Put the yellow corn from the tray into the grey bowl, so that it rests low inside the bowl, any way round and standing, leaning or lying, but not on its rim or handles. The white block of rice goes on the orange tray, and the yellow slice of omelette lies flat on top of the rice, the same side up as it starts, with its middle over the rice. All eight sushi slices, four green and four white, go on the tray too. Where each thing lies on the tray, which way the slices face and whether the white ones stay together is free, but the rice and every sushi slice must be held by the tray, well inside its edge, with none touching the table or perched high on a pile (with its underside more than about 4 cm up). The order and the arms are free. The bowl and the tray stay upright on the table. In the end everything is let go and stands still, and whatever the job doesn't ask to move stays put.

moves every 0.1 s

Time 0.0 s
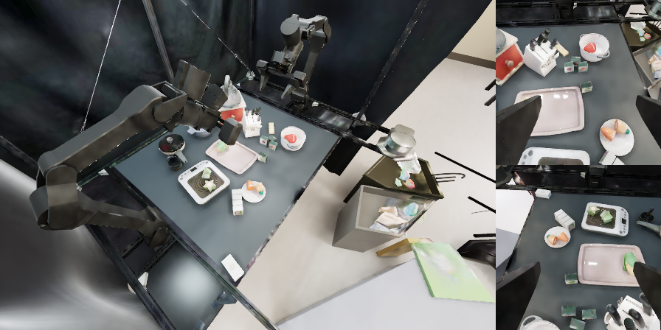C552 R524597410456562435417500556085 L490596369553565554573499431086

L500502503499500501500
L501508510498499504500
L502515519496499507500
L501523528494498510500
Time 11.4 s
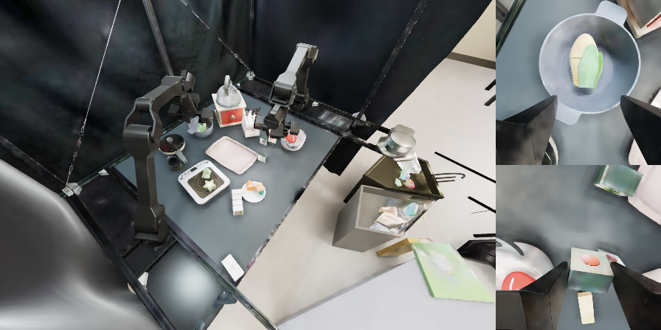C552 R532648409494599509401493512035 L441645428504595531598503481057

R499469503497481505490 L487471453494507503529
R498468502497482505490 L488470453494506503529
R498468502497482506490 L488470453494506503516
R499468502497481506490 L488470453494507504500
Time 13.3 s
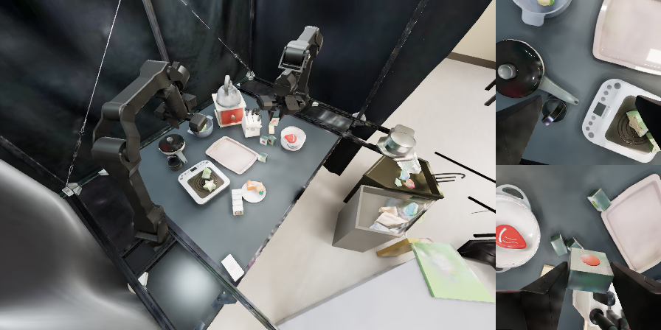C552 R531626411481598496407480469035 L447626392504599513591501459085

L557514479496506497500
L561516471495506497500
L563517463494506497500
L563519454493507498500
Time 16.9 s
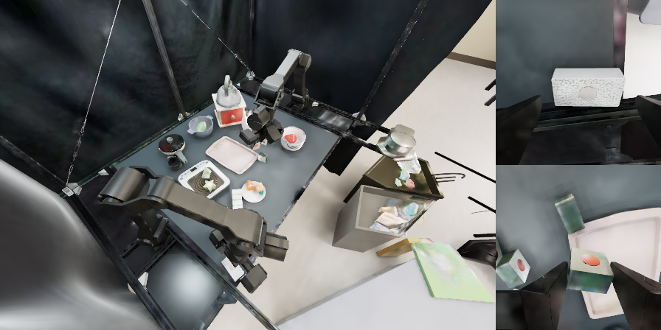C552 R510650397481598501427487433035 L491660281481597484566500425085

R473538489505485500490
R484524493503490500490
R494510497501496500490
R499501499
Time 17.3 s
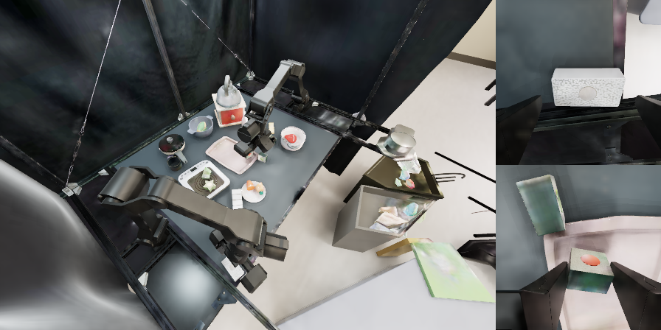C552 R505659395482598502436490424035 L491660281481597484566500425085

hold
hold
hold
R500503500500495500490 L499506499
R500506500500490500490 L498511499
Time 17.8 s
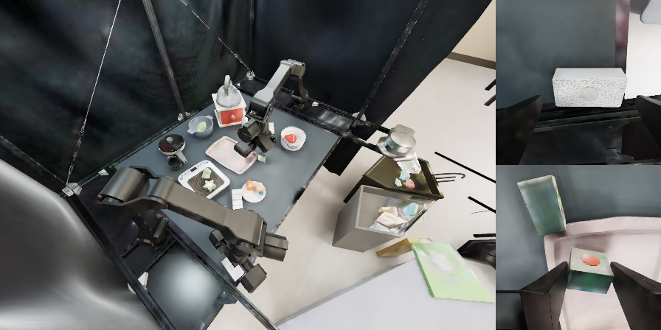C552 R505659395481598501438489422035 L491661281481597484566501425085

R500506500500490500490 L498514499
R499505500500493500490 L499515499
R500503500500497500490 L500511500500501500474
L499507501500500501474
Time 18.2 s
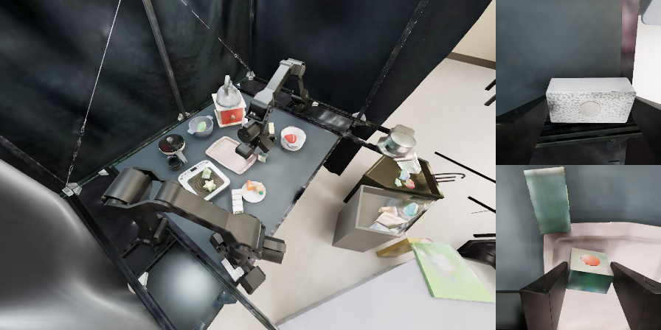C552 R504661395481598500445489417035 L491666281481597484566500425069

R500501500500500500515 L500502500500500500487
R501501500500500500515 L500501500500500500494
R501501500500500500512 L499502500500500501494
L498501500500500501494
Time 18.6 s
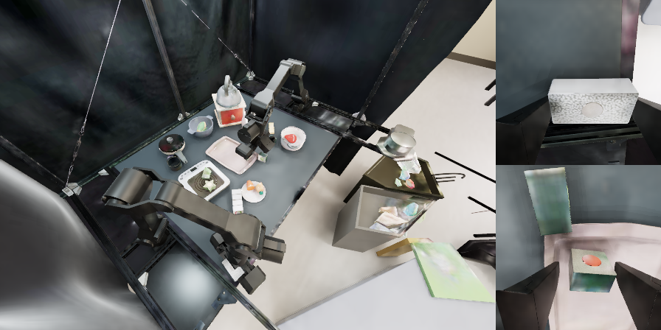C552 R505661395481598500445489417049 L491666281481597484566500425065

R500488500 L498484504500498500504
R500476500 L498468508500497498500
R510469504501499503500 L498458520499491494500
R522470510502499506500 L498458531498487491500
